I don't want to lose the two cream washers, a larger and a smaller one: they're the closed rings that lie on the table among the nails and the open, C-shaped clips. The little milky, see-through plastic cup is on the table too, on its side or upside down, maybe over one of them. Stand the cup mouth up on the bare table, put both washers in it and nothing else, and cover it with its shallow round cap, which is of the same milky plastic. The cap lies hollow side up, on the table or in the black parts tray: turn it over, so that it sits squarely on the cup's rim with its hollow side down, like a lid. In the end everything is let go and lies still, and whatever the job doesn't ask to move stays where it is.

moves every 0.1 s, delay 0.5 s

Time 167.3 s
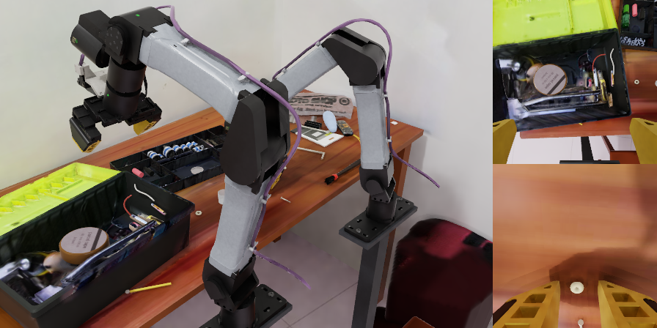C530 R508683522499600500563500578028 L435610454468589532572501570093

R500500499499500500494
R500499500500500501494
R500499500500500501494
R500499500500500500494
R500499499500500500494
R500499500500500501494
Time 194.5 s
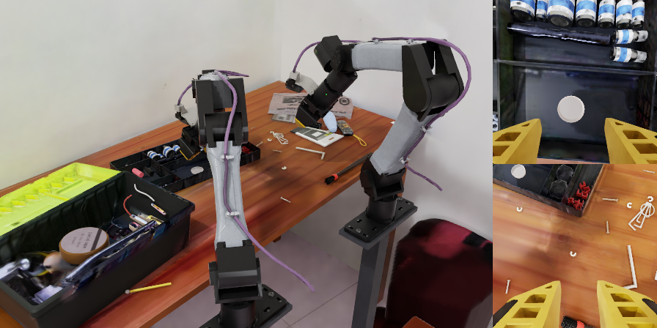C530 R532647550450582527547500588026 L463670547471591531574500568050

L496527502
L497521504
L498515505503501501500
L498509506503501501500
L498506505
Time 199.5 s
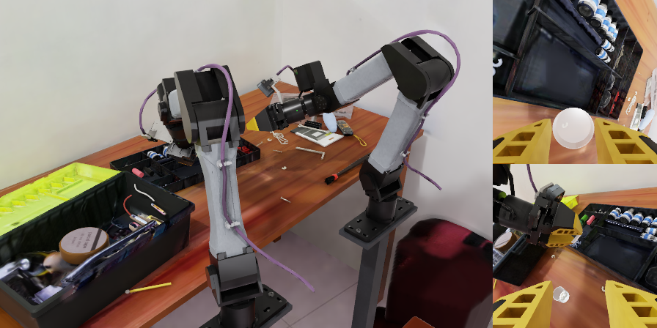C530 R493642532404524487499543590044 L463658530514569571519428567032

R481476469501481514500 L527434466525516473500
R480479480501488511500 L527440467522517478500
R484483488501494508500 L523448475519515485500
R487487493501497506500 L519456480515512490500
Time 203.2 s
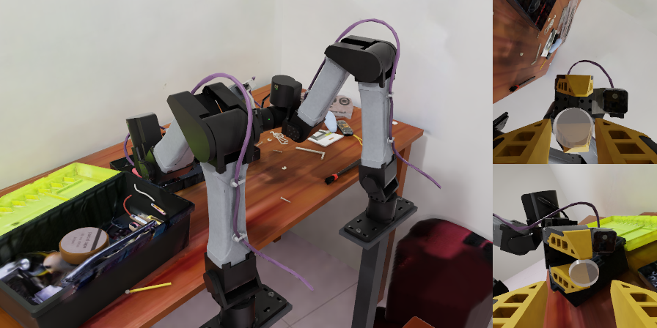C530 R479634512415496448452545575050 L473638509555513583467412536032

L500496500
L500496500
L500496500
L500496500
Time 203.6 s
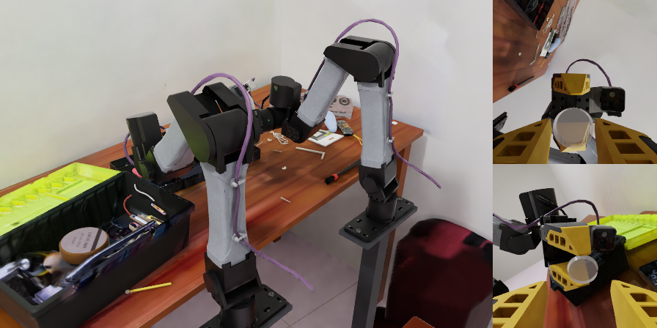C530 R479635512415497448452546575050 L473637509555513583467412535032

L500496500
L500496500
L500496500
L500496500
L500496500
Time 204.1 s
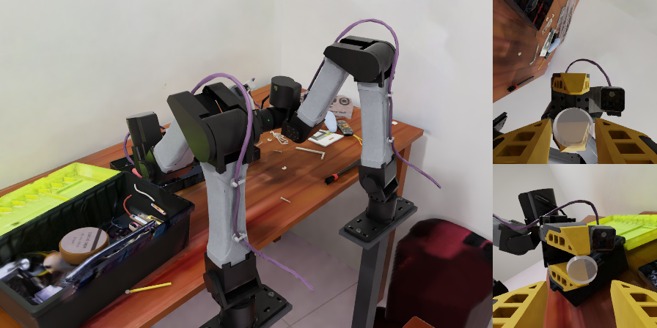C530 R479635512414497448453546575050 L473637509555513583467412535032

R490500497500500499500 L500496500
R480501495501501498500 L500496500
R477501494 L500497500
R478499497 L500497500
R484498502
R488498503
R494497503
R498496501501501502500
R499496501
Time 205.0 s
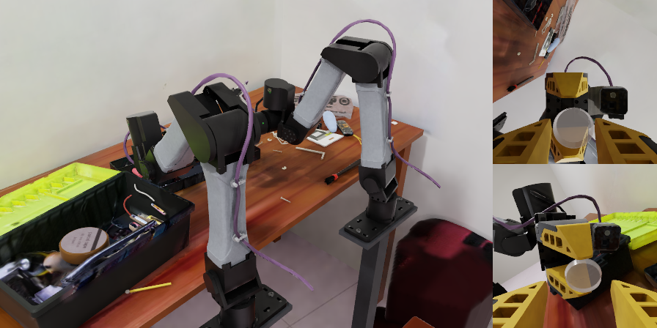C530 R474636509415498447453547574050 L473637509555512583467412534032

R499496501
R499497501
R499497500
R500497500
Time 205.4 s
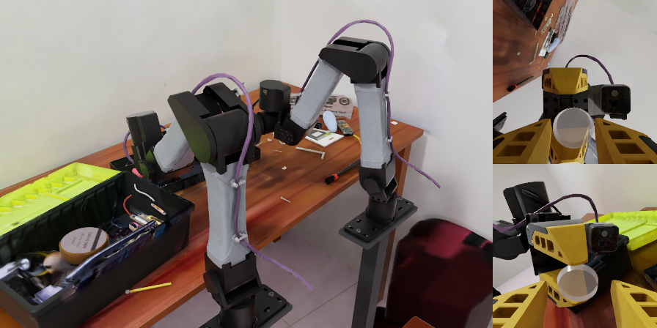C530 R473637508414498449454548575050 L473636509555512583467412534032

R500497500
R500497501
R500497501
R500497501
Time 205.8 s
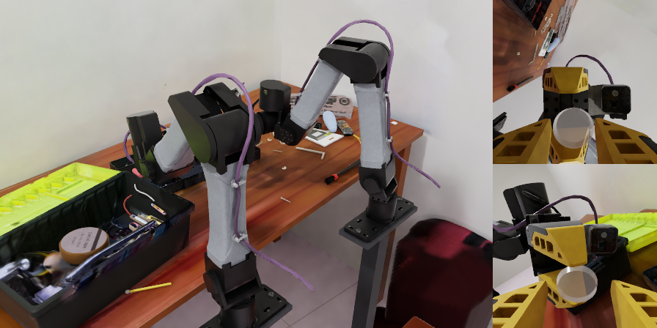C530 R473636509414498449454547575049 L473636509555512583468412534032

R500497501
R500497501
R500497500
R500497500
R500497500501500500495
R500498501500500500495
R500498501500500500494
R500498500500500500494
R500497500500500500494
R500498500500500500494
R500497501500500500494
R500497500501500500494
R500498501500500500494
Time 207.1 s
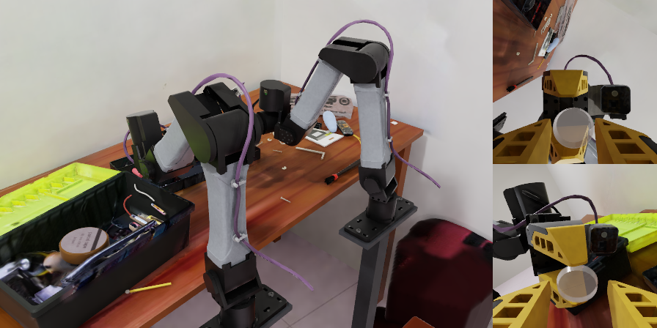C530 R473636509414498449454547575041 L473636509555512583468412534032

R500498501500500500494
R500498501500500500494
R500498501500500500495
R500498501500500500507
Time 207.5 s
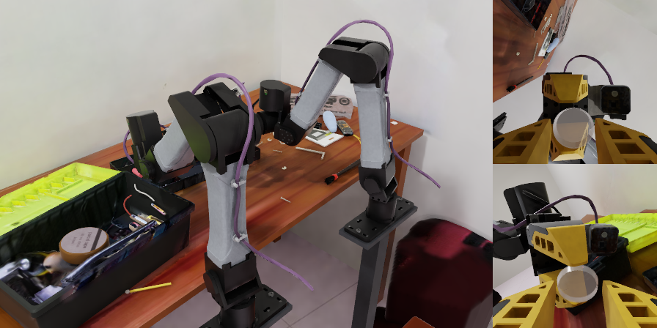C530 R473636508414498449454547575033 L473636509554512583468412534032

R500498501 L501500500500500500519
R500498501 L501500500500500500519
R500498501 L501500500500500500511
R500498501
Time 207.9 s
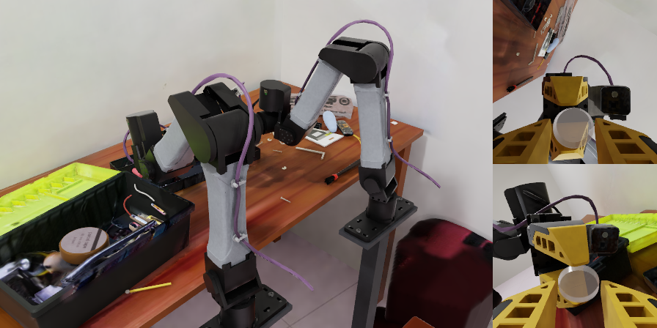C530 R473636508414498449454547575032 L473636509554512583468412534032

R500498501
R500498501
L495492495500500502500
L489483491501500503500
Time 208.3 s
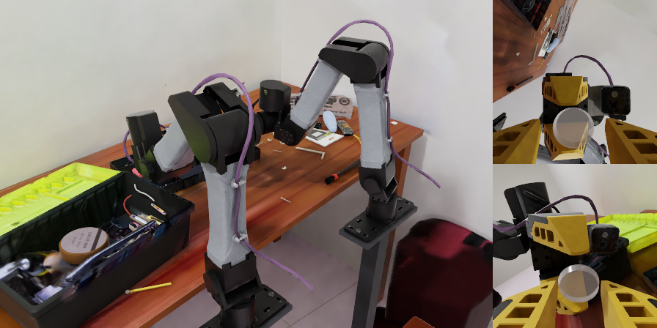C530 R473636508414498449454547575032 L473636509554512583468412534050

R506496501501498499500 L476487485501494512500
R512494501502497498500 L467497481500489520500
R504494505503503494500 L465506478499486528500
R494494508503508491500 L468514477496485533500
R487506507502512485500 L470519475494486536500
R484516509502515480500 L470518473492487538500
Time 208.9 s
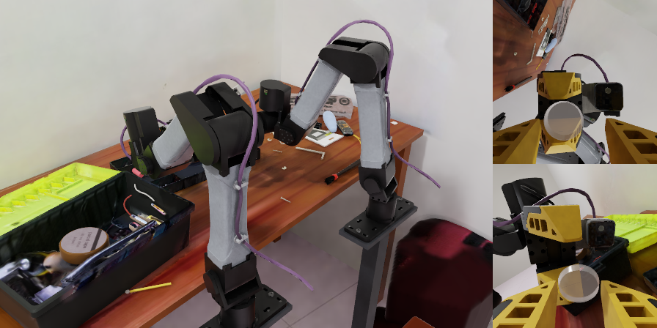C530 R473636509414498449454548575032 L468630507551513585473409530050

R487526506502514475500 L470518470489489540500
R490528506504514472500 L471518468487491541500
R495528506507513470500 L473518465484494541500
R500528503509511469500 L475519462481496540500
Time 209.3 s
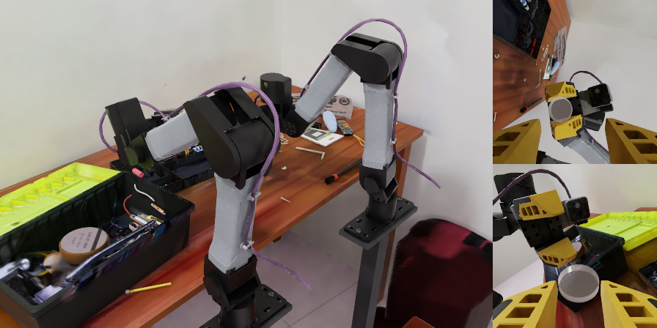C530 R473633511411504454461549578032 L460628501535522591495403525050

R506539501510509465500 L477519460477499539500
R511550500511506461500 L479519457475501538500
R517549499513504459500 L482518454472504537500
R521548499515501459500 L485519452470506535500
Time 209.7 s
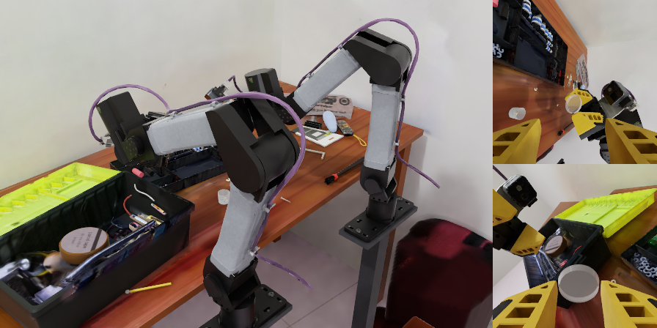C530 R468640512411530467488554583032 L451628491511538592534412533050

R528545498516498459500 L488518450467509533500
R532541498517496459500 L490517448465511531500
R535538498518493459500 L493517449465512526500
R538536498519491459500 L496517451466512523500
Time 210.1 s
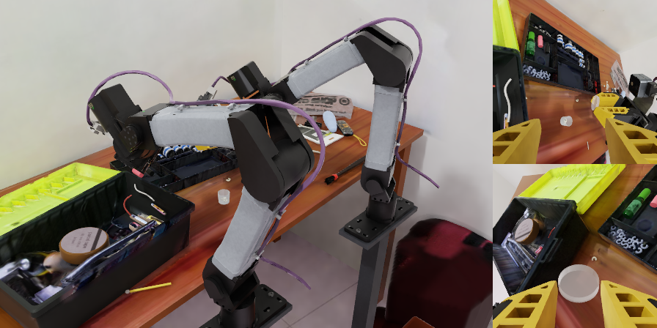C530 R468648512421557476508547588032 L444628482494552585561434545050

R539534499517490462500 L499516457470511518500
R539531500516490465500 L500515461473510514500
R533526501512491471500 L500513470478508509500
R527522501510492477500 L500511476483506506500
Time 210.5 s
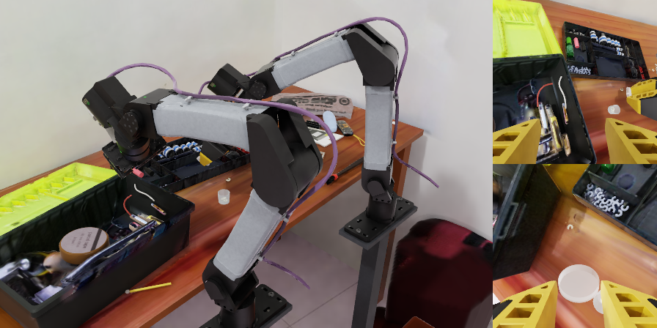C530 R473658511450586488520525595032 L440628468478570568582476552050

R517520502507494486500 L499516488489505501500
R509520502505496492500 L497522498494504497500
R505517501503499495500 L498521500496503496500
R506516499501500495500 L498520500496502495500
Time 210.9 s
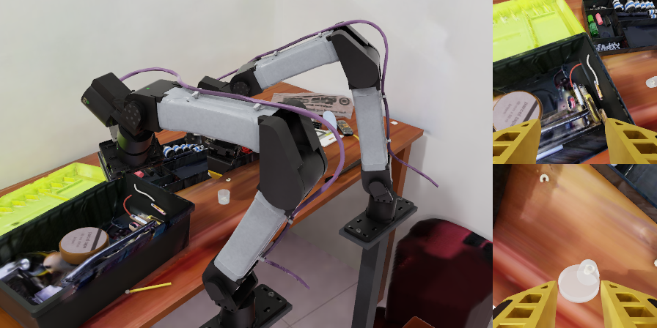C530 R481665511477597498516506598032 L439630460471578556589499546050

R506515498500500495500 L499518499496502496500
R507514497500500495500 L500517499497502496500
R507514497500500495500 L500516499497501496500
R507514498500500495500 L500516499497501496500
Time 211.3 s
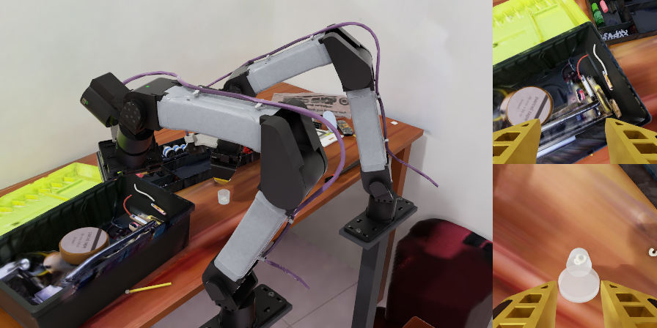C530 R482667512482598502515501599032 L438631459471579554590503544050

R507514497500500495500 L500516499497501496500
R507514497500500495500 L500516499497501496500
R506514497500500495500 L500516499497501496500
R507514497500500495500 L500517498497501496500
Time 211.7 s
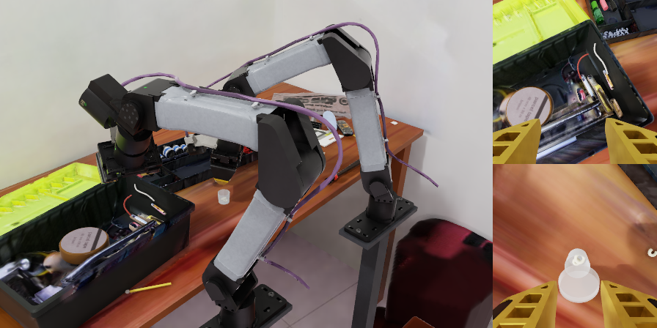C530 R482667512482598502515501599032 L438631459471579554590503543050

R507514497500500495500 L500515499497501496500
R506513497500500495500 L500509499498501497500
R506513497500500495500 L500505499
R506514497500500495500 L500504499
R506513497500500496500 L500504499
R506513497500500496500 L501504500
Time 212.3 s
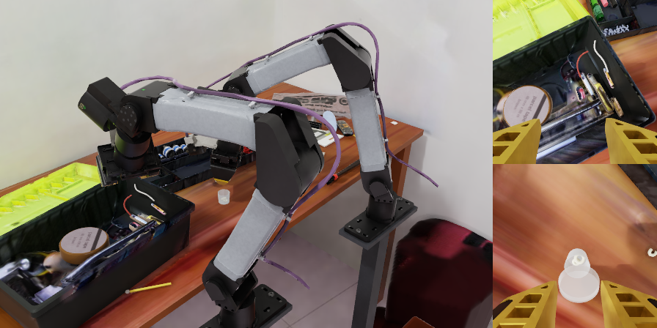C530 R482668512483598502515501599032 L438634459474581553590502543050

R506513497500500496500 L501504500
R507513497500499496500 L501503500
R507512497500499495500 L501503500
R506511498500500496500 L501503500
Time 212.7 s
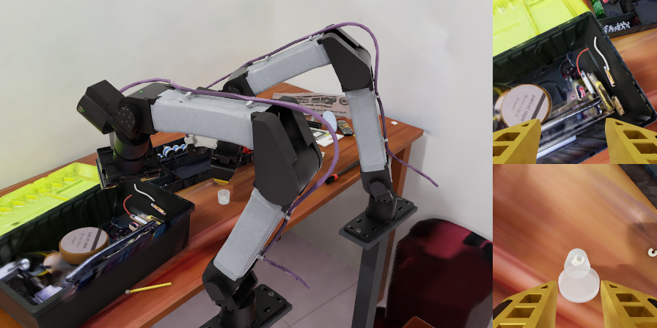C530 R482668512483598502515501599032 L438634459474581552591502542050

R504509498500500496500 L501503500
R504508498500500497500 L501503500
R504508498500500497500 L501503500
R504508499500499497500 L501503500
R504508499500499497500 L501502499
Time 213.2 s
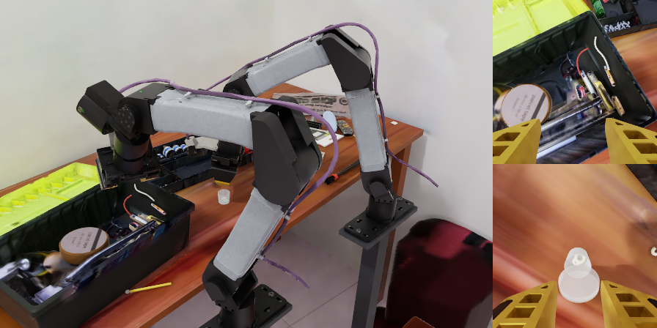C530 R483669512484599502515501599032 L438634459474581552591502542050

R504508498500499497500
R504508499500499497500
R504508499500499497500 L502501500
R504508499500499497500 L502501500
R504507499500499497500 L502501500
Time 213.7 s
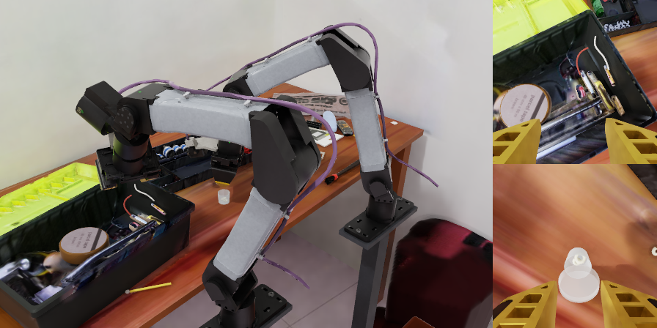C530 R483669511484599502515501599032 L438635459475581552591501542050

R504507499500500497500 L502501500
R504507499 L502501500
R504506499 L502501500
R504506498 L502501499
R504506498 L502501499
R504506499 L502501500
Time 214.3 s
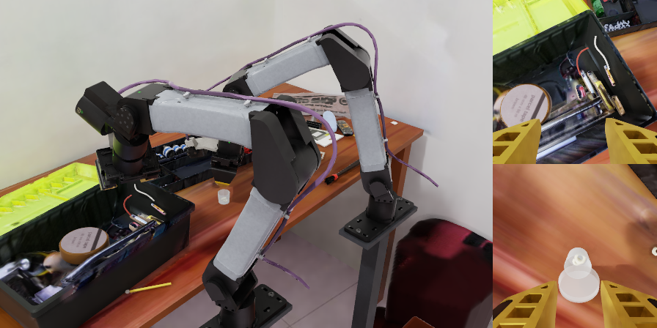C530 R483669511484599502515501599032 L438635459475581552591502542050

R504506499 L501501499
R504506498 L501501499
R504506499 L502501500
R504506499 L502501500
R504506499
R503511499
R503516499 L501501499
R503517499 L501501499
R501514499 L501501499
R499508500 L501501500
R499506500
R500504500
R501504499 L501501499
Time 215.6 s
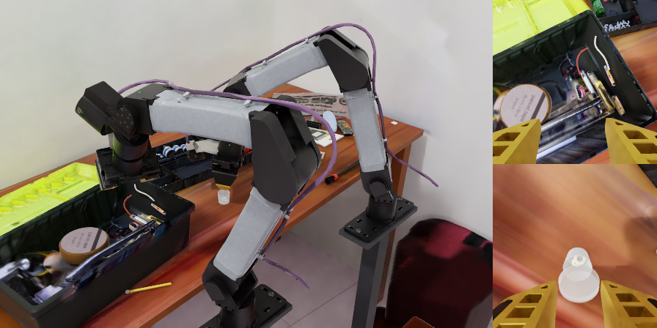C530 R484672511486599502515500599032 L438635459475581552591501542050

R501504499 L501501500
R501504499
R501504499
R502504499
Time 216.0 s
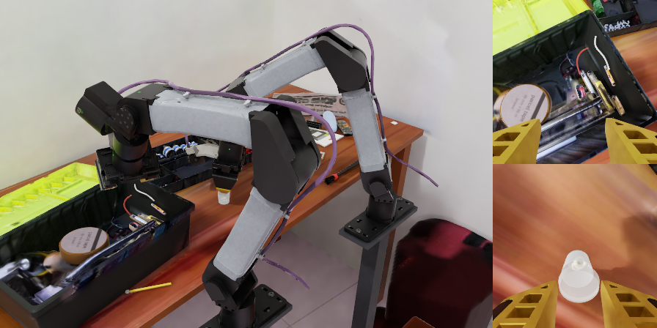C530 R483674511486599502515500599032 L438635459475581552591501542050

R502504499
R502503499
R501502499
R501502499
R501502500
R501502500
R501502500
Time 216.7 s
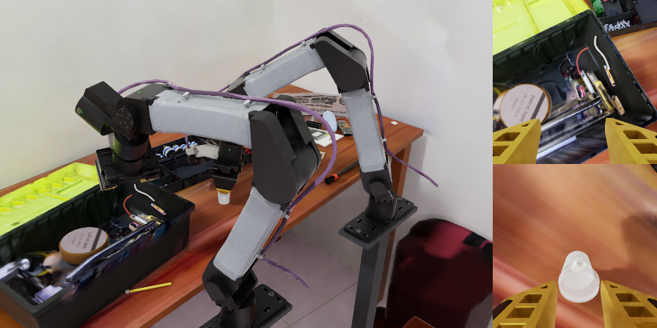C530 R483674511486599502515500599032 L438635459475582552591501542050

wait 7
R500501500
R500503499
R500503499
R499503499
R499502499
hold
hold
hold
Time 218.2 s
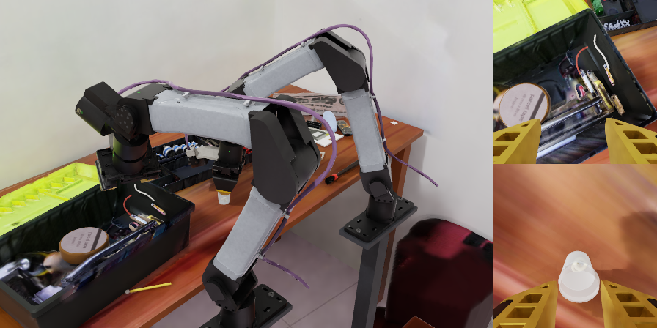C530 R484675511487599502515500599032 L438635459475582552591501542050

hold
hold
R500500500500499500516
R500500500500499500516
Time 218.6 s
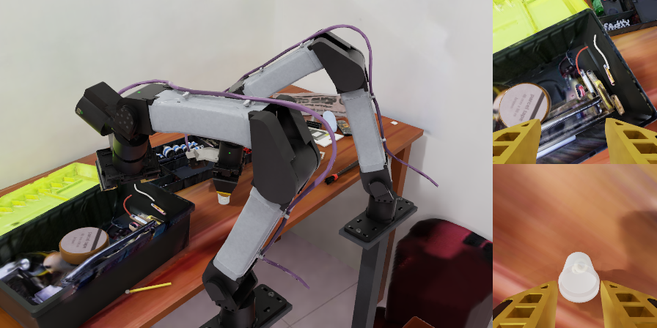C530 R484676511487599502515500599032 L438635459475582552591501542050

R500500500500499500510
hold
hold
hold
hold
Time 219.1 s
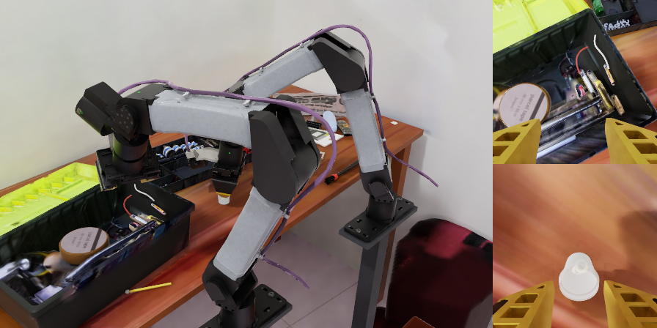C530 R483676511486599502515500599047 L438635459475582552591501542050

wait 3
R501481500500500501500
R502462500501500503500
R503448500501500503500
R502435500501500504500
R502435500501500504500
R507444499
R510460498
R511468498
